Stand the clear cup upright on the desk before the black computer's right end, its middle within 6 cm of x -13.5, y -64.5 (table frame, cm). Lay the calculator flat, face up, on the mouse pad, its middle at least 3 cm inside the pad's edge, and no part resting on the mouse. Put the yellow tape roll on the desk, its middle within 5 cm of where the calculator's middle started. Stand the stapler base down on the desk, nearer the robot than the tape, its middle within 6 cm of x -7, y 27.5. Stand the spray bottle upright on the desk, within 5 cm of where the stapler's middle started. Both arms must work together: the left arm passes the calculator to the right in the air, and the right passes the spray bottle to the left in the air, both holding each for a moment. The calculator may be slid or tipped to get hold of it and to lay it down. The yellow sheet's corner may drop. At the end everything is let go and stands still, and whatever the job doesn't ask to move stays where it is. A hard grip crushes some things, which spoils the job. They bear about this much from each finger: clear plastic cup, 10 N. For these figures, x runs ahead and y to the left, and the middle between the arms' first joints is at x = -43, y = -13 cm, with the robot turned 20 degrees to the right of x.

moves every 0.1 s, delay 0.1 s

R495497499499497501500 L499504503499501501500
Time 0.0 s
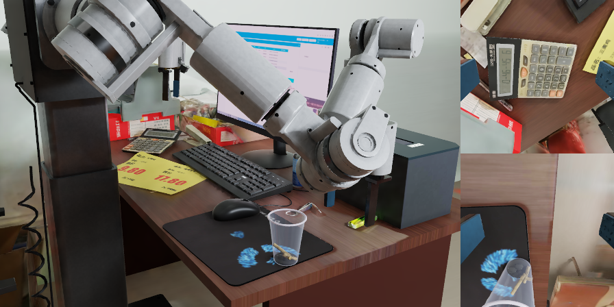C518 R558595451500600500552500415094e536554402 L454572632494600495478494403094e409535646

R491492500498494502500 L501507505498501501500
R481486499496488503500 L499515512495502504491e487488512
R472480499494482504500e514477504 L497522518493504506491e485485514
R462482497492475507500e514476507 L495526522492504507488
R455486495490470508500 L495528525492504508491
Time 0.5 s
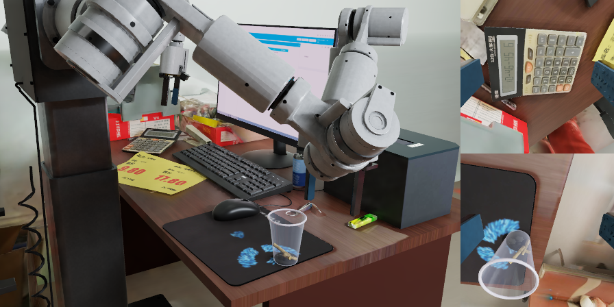C518 R546588449494599490574498433094e539549405 L451581640483597485474481405082e406531649

R460491497491474507495 L495529525491504508487
R465497497492477506495 L495529525491504508490
R477498498495484504500 L496527523493504507489
R487498499497491502500 L497524521493504507492
R494499500498496501500e507485498 L499517514495502505493
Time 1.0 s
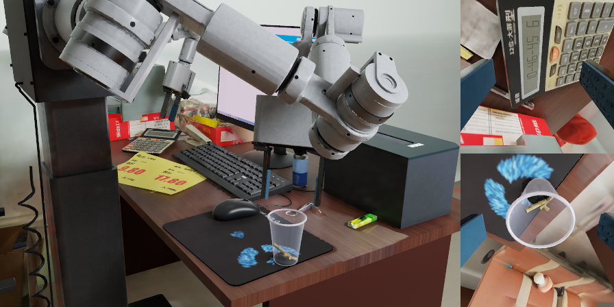C518 R530587448490596475593500463090e541543410 L447595652467590473471463412066e411528647

Re508482494 L501509508498501502500
R501498500 L503504504
R501498500 L503501501
L503500500
L503500500
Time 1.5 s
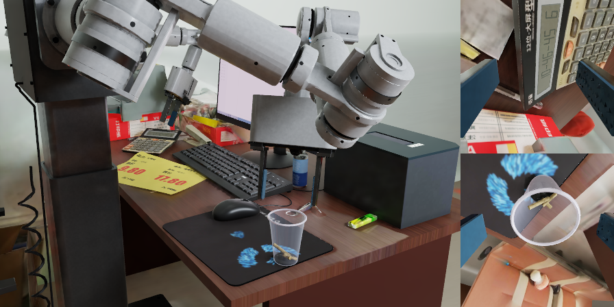C518 R529586448490596474594500465090e543539409 L446599655464588470471458414062e419523644

L503500500
L503500500
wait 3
R500505497
R500510494
R499515493500500500493
R499518492500500500493e503491481
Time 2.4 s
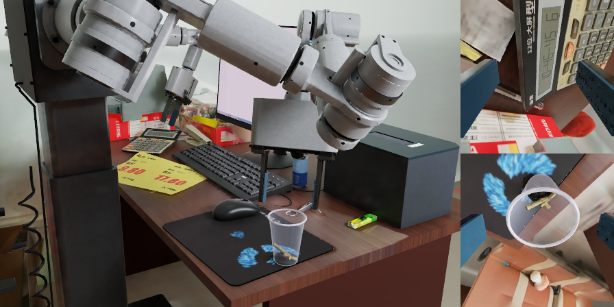C518 R529589446490596474594500465088e543539407 L447599655464588470471459414062e419523644

R499517493500500500492e505487481
R499515494500500500494
R499514496500500500494
R498512496500500500495e502494492
R499507498500500500489e504489493
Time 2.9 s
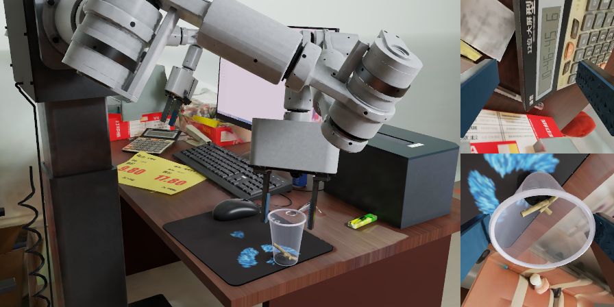C518 R528598443490596474594500465077e544538400 L447599655464588470471459414062e419523644

R500502499500500500491
hold
hold
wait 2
R502493501 L497506498
R504486502 L494511496
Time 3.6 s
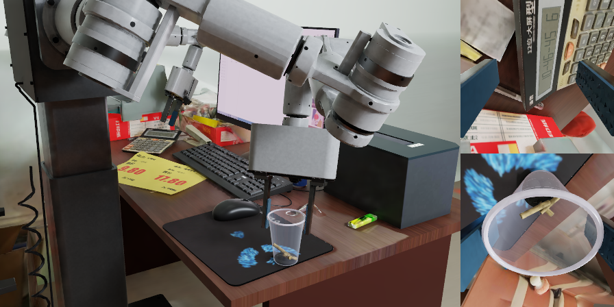C518 R528598443490596474594500465070e545534399 L447599655464589471470460414062e418525644

R512483507500502500500 L491516495500501501500
R519482511500505500500e507479508 L491518494500502500500
R529490518500510500500e507480510 L492516494500501500494
R538497523500514499500 L492515495500500500494
R540499524500515499500 L494512496500500500494
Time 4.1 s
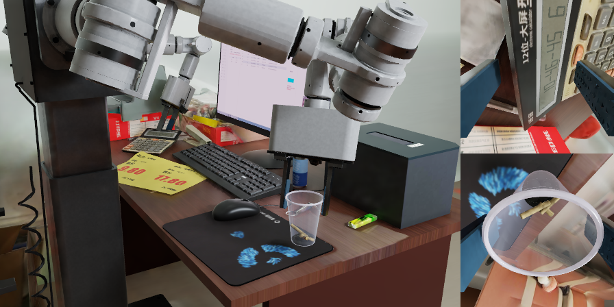C518 R541592450486596475588500452070e547528405 L443608652463589472469460414057e413532645

R541499524500515500500 L495511497
R538502522500513500500 L498507498500500500460
R534503521501510500500 L499502499500500500460
R524504515500505500500 L500500500500500500460
R517505510 L500501500500500500460
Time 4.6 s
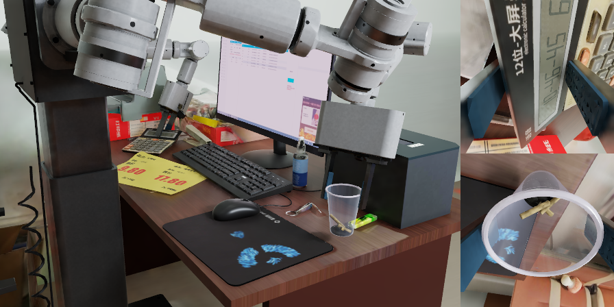C518 R560593461482596479576500435070e548524415 L441611651463588471468459414045e411535645

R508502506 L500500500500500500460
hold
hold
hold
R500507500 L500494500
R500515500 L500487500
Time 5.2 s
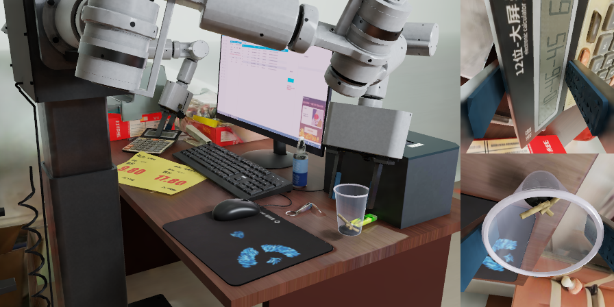C518 R562594463482596479576500435070e547524419 L441610651463588471469459414044e411534646

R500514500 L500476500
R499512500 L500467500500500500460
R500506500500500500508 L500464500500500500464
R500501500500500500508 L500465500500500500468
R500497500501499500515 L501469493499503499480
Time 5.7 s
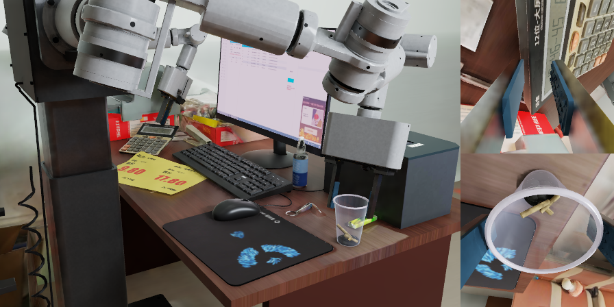C518 R562599462482596479576500435077e547525419 L441594651463588472469459414007e410530648

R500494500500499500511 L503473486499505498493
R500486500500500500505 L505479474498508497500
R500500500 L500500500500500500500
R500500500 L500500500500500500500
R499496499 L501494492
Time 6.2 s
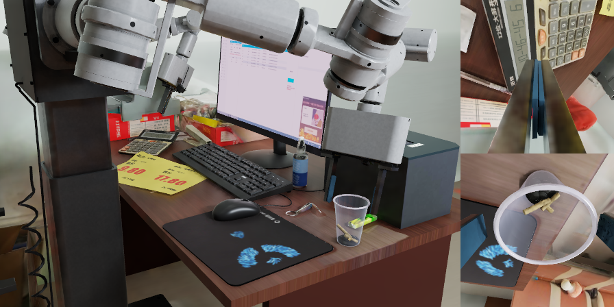C518 R562597462482596479576500435090e547524419 L442586646463589473464460416000e410528648

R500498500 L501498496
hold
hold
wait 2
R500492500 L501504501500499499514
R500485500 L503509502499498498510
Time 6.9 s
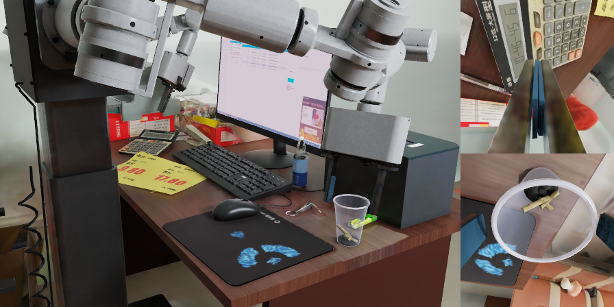C518 R562596462482596479576500435090e547523419 L443586645464589473462460417005e409529648

R500475501 L504515504499496496522
R500467502 L506519505499494495516
R497473510503501497500 L506521505498494496526
R493482518505503495500 L505521504498495495518
R486493533508504492487 L504520503499495496524e489506503
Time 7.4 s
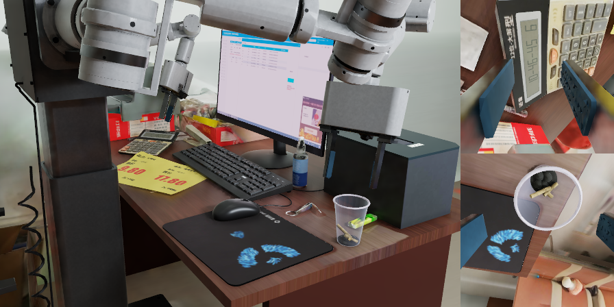C518 R560582467485598483575500433090e548520420 L446596647475591467467460414045e405532649

R481501546511505489487 L503520502499496497515e491506502
R477504554514506488483 L501520498500498498505
R476505557515506487487 L497521494500499499500
R479505550512505488486 L496518494
R482505543510504490490 L496515495
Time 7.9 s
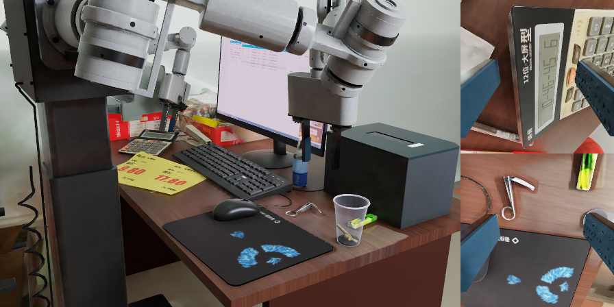C518 R551583492506600506566500425065e546524423 L446606646479592466469461414060e401537649

R488502529507503493493 L497512496500500500495
R492501516504502496500 L498510496500500500495
R497501508e497507504 L499506498500500500460
R499501502e498506502 L499503499500500500460
L499501499500500500460
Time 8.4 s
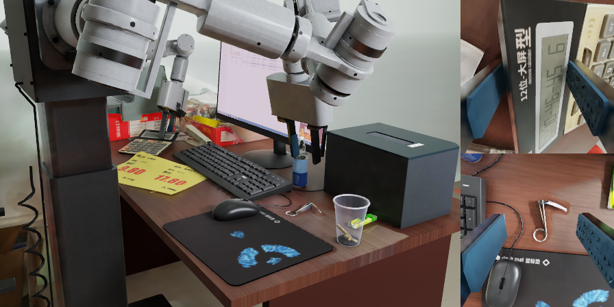C518 R546584503515598514562502422056e544528429 L445611644480592465468461414044e399540648

L500500500500499501460
L500500500500499501460
L500500501500500500460
hold
hold
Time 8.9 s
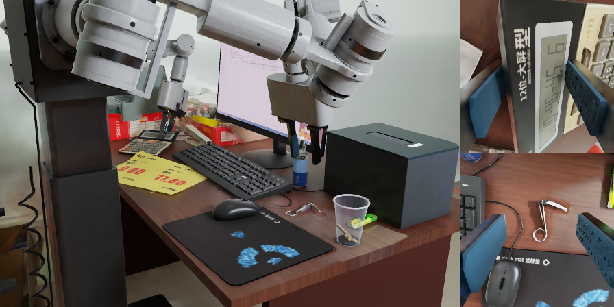C518 R546584503515598514562502422056e544529429 L445611644480591465469460414043e400540648

L500500501500503500490
L499500502500507500490
L497500503501513500490
L495500504501518499490
L493500499500515499490
L490501494500511500490
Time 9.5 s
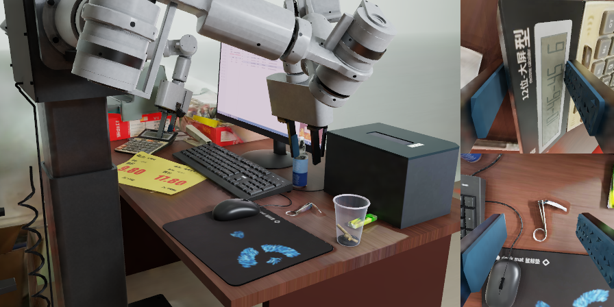C518 R546584503515598514562502422056e544529429 L444610645474592471450461422042e401539648

L488501489500508501490
L500500500500500500460
L500500500500500500460
L506501505501501499461
L504499504500500500462
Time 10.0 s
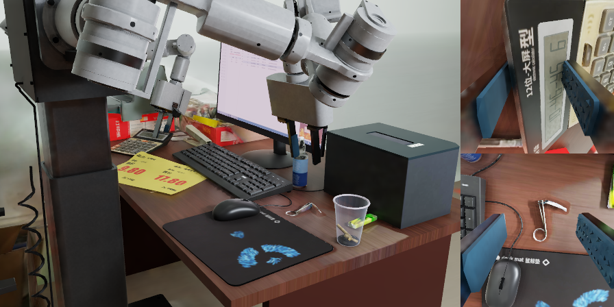C518 R546584503515598514562502422056e544529429 L442610643471592472447461425038e400539648

L505499506500500500462
L504500505
L501500501
hold
hold
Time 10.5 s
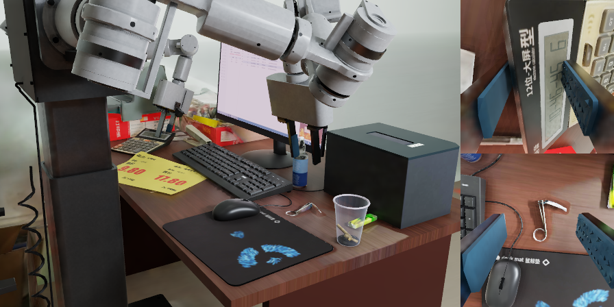C518 R546584503515598514562502422056e544529429 L443610645471592473447461425038e403538648

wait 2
L501500500500499500514
L501499501
L500500501496498501507
L499501502493497502500
L500501503491496502500
L501500502490495502500
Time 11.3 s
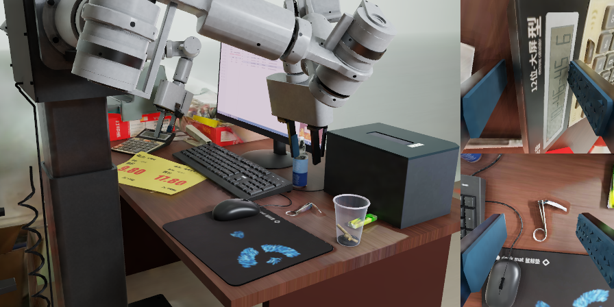C518 R546584503515598514562502422056e544529429 L442611646470589466451455426048e405537647

L500500502491495503500
L501500502492496502500
L502499500496498501460
L502499499500499500460
L501500500500500500463
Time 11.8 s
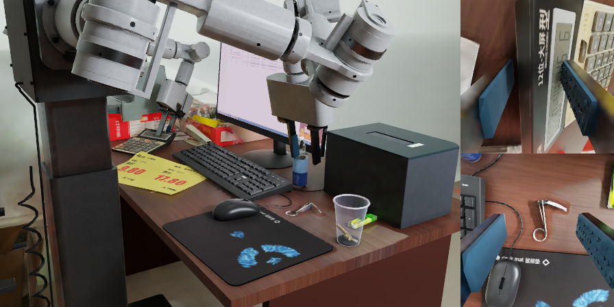C518 R546584503515598514562502422056e544529429 L443610646470583452457444429034e415530644

L500501500500500500469
L501500500501500500469
L500501500500499500469
hold
hold
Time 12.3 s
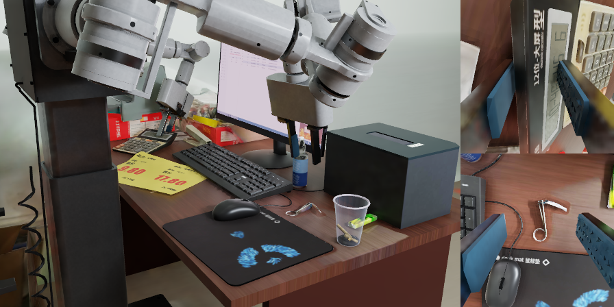C518 R546584503515598514562502422056e544529429 L443610646471583452456444430031e415530644

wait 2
L501497501
L501493502
L501492502
L501492502
L501495501
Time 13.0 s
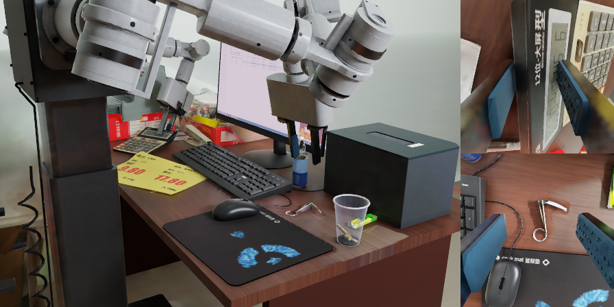C518 R546584503515598514562502422056e544529429 L444608647471583452457444429030e415529644

hold
hold
hold
R498503505502500500500 L499493499
R497506509504500499500 L499487499
